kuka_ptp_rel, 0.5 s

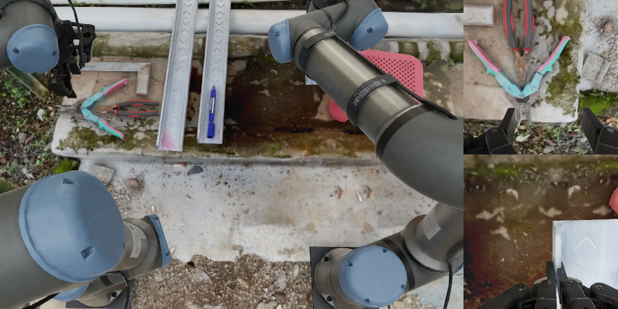R joints -69 -103 -102 -65 93 22, 554 -223 146, -2 4 -100, -2 -100 -4, 4. L joints -68 -85 -111 -77 95 108, 437 370 215, -7 6 -100, -100 -5 7, 66. Camera -34 -37 973, 36 2 -93, 2 -100 -1

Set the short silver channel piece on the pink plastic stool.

R: PTP_REL {A1 -13.27, A2 -0.62, A3 1.97, A4 -4.13, A5 -1.95, A6 -14.87}
R: GRIP(0.0)
L: GRIP(66.4)
